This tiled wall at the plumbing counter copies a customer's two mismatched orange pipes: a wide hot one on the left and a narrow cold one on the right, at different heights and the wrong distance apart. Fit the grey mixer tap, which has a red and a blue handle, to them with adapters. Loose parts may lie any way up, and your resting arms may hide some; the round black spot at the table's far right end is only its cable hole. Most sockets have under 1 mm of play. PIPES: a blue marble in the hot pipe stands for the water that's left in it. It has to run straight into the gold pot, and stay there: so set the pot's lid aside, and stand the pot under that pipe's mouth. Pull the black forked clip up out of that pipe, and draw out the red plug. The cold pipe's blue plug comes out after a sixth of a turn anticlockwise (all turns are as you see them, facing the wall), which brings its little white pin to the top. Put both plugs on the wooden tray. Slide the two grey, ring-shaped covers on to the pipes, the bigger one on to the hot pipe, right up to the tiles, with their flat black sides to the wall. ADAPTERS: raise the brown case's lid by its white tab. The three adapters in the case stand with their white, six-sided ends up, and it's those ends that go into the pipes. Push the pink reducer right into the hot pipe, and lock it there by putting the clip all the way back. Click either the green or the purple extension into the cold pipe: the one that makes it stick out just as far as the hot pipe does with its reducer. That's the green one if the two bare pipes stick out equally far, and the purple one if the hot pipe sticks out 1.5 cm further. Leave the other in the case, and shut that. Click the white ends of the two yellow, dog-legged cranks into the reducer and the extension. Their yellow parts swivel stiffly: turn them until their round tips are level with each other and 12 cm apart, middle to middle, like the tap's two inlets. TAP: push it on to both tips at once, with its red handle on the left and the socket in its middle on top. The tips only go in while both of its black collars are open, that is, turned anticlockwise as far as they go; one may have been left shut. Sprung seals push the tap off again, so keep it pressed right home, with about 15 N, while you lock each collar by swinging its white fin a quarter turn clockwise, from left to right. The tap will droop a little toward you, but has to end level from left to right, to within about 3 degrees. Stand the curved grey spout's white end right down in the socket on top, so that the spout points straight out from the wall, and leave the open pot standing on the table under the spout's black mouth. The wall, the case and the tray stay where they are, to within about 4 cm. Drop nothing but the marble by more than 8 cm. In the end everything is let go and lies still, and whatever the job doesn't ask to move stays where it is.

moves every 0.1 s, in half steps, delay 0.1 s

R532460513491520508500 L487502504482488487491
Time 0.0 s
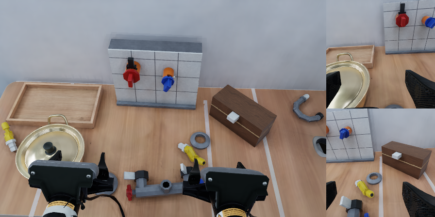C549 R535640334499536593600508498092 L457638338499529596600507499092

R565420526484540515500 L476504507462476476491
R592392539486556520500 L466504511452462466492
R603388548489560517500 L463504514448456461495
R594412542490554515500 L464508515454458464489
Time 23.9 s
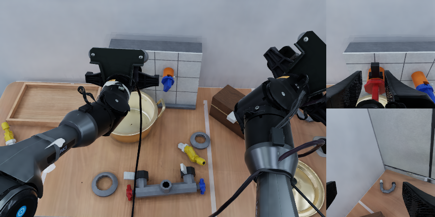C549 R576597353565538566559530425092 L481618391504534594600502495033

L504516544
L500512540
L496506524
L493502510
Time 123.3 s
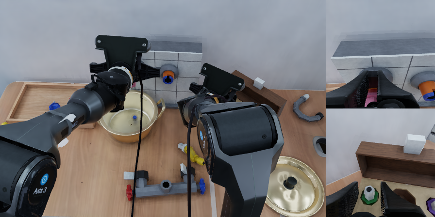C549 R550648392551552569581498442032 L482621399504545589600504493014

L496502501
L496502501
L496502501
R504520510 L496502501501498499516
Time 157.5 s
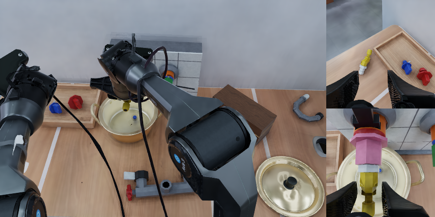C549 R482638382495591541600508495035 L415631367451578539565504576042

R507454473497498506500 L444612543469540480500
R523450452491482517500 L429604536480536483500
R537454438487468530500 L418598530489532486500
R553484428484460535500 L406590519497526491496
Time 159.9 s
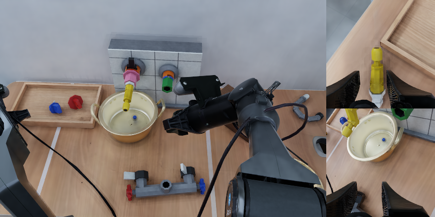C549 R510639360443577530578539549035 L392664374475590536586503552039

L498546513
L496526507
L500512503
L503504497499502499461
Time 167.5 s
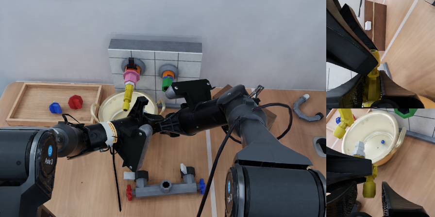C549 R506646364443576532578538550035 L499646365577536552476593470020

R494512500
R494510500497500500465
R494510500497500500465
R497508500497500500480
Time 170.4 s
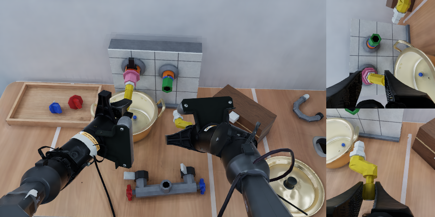C549 R526643358485573567599510512017 L476630366537521591505597476033

R559466523544556527490 L394502486475428474500
R537474523538544541490 L418508488465440459500
R521474519536538548490 L439506495462450447500
R504474518532526544490 L470492501464462435500
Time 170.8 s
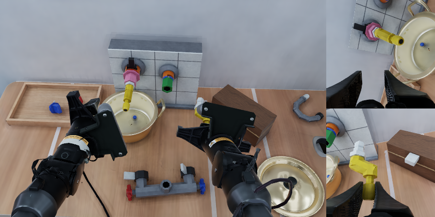C549 R533641359496556583595528486017 L462630364506533594533588467033

R486478514524508541490 L490490501476476453500
R463480517524494547490 L500490497476480450500
R428494518512476558490 L500492497485486467500
R395502519505458568490 L499492499490490479500
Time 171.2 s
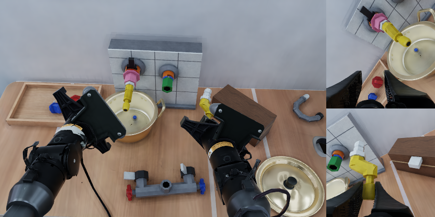C549 R529638362487541590583554488017 L462628364505544590559571462033

R381518499487448569490 L497492500497496491500
R380526478475446569490 L496492501
R412520493475460552490 L496492501
R443508519483472534490 L494490503
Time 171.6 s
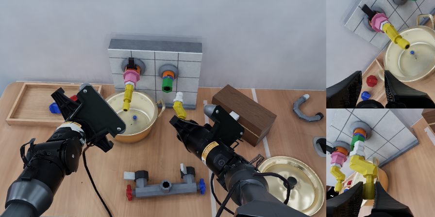C549 R510646362449539577560580498017 L462628364505546589562568461033

R476496527494486517490 L497492503
R490494515499494507490 L499496501
R496494504
R497496503
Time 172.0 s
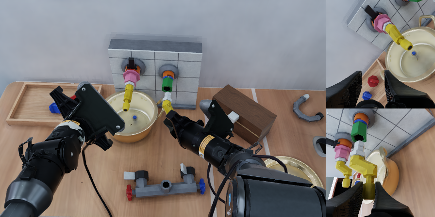C549 R507646365443538573554584497017 L462627364505545589562568462033

R497496503
R497496503
R499496501
hold
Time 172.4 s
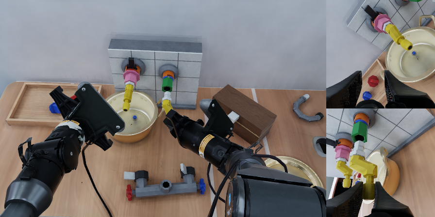C549 R507645365443538573554584498017 L462627364505545589562568462033

hold
hold
hold
hold
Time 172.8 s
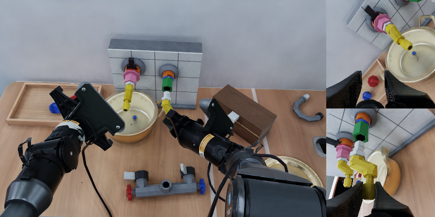C549 R507645365443538573554584499017 L462627364505545589562568462033

R503500509501498501490
R506498514503496500490
R505496517501494499490
R503496517501494499490
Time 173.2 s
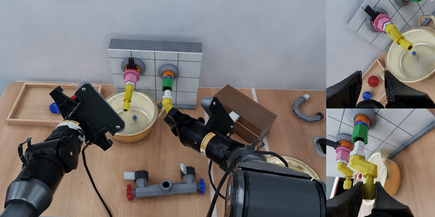C549 R508645367441537572553585500017 L462627364505545589562568462033

R498500518
R497502520501498499490
R498502521
R500500523
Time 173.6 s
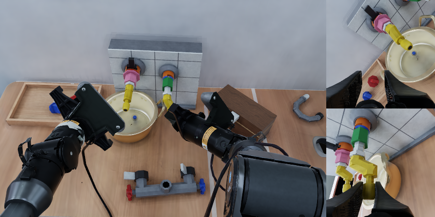C549 R508645370440537571554584501017 L462627364505545589562568462033

R501498524
R500498523
R503498523
R503498523500504500490
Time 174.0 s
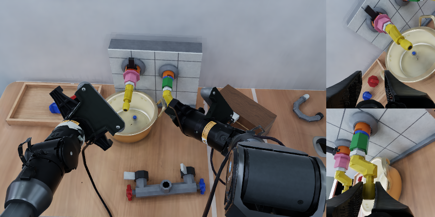C549 R508645374440537571554584502017 L462627364505545589562568462033

R507494521
R511492520500508500490
R515490524503508500490
R515490524503508500490
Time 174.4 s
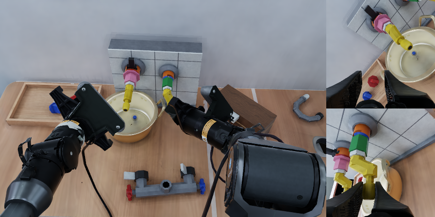C549 R508645374440537571554584501017 L462627364505545589562568462033

R518486527504510499490
R519482531506510500490
R519482531506510500490
R519482531506510500490
R500500500500500500490
hold
R503498503
R503498503
R503498503499502487490
R506496503497500475490
R508496503498502466490
R508498503498502466490
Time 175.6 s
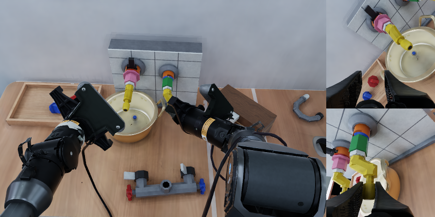C549 R509644374443543570560580500017 L462627364505545589562568462033

R508498503499502467490
R508498503499502470490
R508498503500502477490
R506498503500502486490
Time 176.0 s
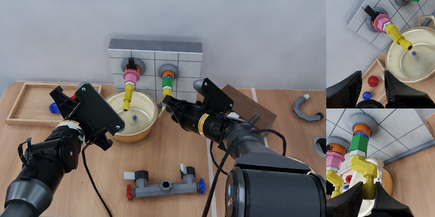C549 R510643374449551569570571500017 L462627364505545589562568462033

R506500503502502490490
R506500503501502493490
R506500503503502494490
R506500503503502494490
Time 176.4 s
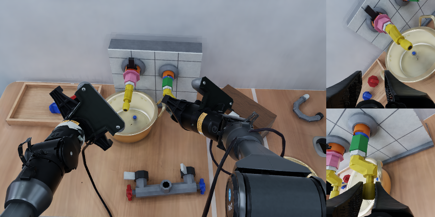C549 R510643374450552569571570499017 L462627364505545589562568462033

R506500503503502494490
R504500504
R503500503500502497519
R500498500500500500519
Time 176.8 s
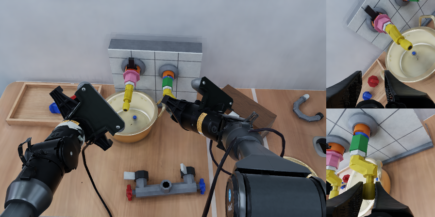C549 R510643374450552569572570500021 L462627364505545589562568462033

R501498501500500500515
hold
R509492483508504503500
R516484468517506506500
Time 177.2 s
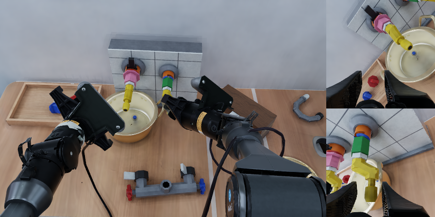C549 R510643374450551570572569501035 L462627364505545589562568462033

R517490461518510524500
R515498463515512541500
R507500482512514555500
R501500499508514562500
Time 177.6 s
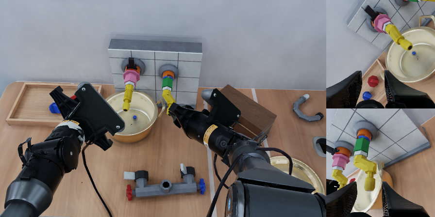C549 R513643369448536577560580502035 L462627364505545589562568462033

R500498503504510544500
R500496500503506523500
R500498494501502510500
R499504493
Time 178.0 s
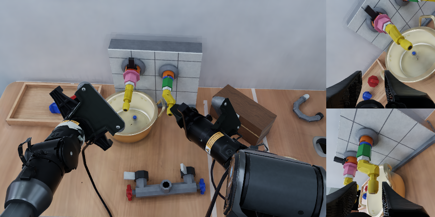C549 R512642370446526580545589502035 L462627364505545589562568462033

R499506493
R499504493
R500504494
hold
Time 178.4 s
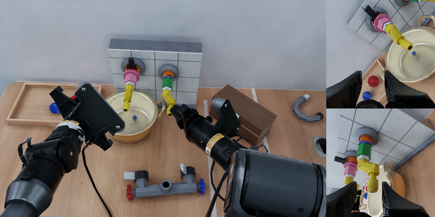C549 R512643370445525580544590502035 L462627364505545589562568462033

hold
hold
hold
R493504507504502507500
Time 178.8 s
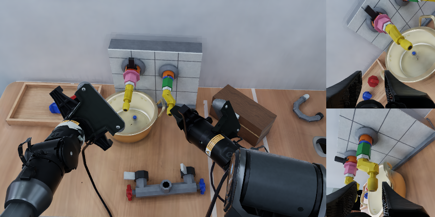C549 R512643369445525580543590502035 L462627364505545589562568462033

R484510513507504513500
R481510515508504514500
R483506514508502511500
R487502510506502509500
